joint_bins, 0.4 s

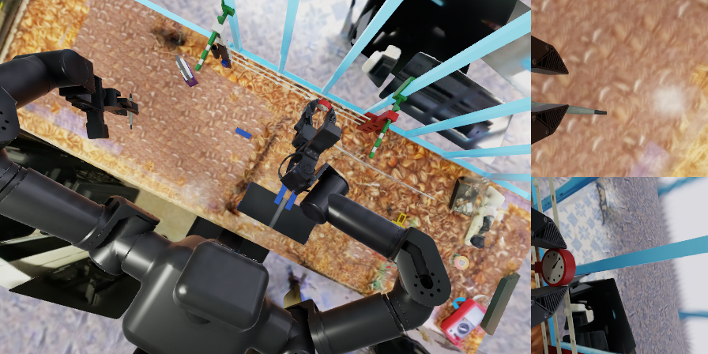R joints 72 -147 -60 -125 -120 -28 -70, 545 -15 235, 86 10 -50, 3 -99 -15, 44. L joints 14 133 -40 -99 -25 -39 -2, 232 556 67, 1 -4 -100, -59 81 -3, 35. Camera 295 32 996, -1 -1 -100, 52 -86 0

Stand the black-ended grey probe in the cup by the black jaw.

124 126 131 133 131 134 129 0 130 125 128 131 120 130 130 89
